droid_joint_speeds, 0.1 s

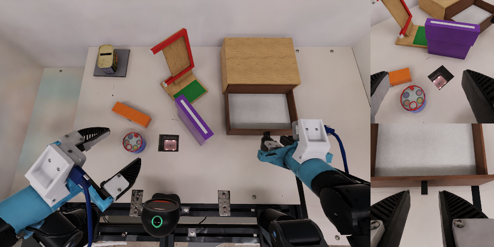R joints 2 50 -27 -5 36 7, 232 -285 102, 57 -1 -82, -1 -100 1, 35. L joints -36 38 -32 -10 34 13, 194 127 200, 62 -54 -57, -66 -75 0, 92. Camera 142 -26 585, 28 1 -96, 0 -100 -1

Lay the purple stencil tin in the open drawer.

[0.30, -0.52, 0.05, -0.05, -0.02, 0.06, 0.46, 0.00, 0.00, 0.00, 0.00, 0.00, 0.00, 0.01]
